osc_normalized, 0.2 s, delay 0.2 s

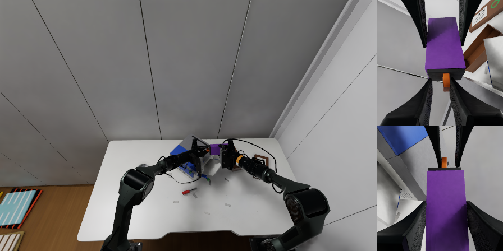R 433 -143 207, 73 50 -46, 50 7 86, 50. L 446 -69 200, 48 -85 -19, -48 -8 -88, 21. Camera -84 59 985, 67 -3 -74, -3 -100 2

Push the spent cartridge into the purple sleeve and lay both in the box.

[0.063, -0.064, -0.014, 0.052, 0.047, -0.120, 0.21, -0.086, 0.121, 0.048, -0.002, 0.003, -0.005, 0.44]
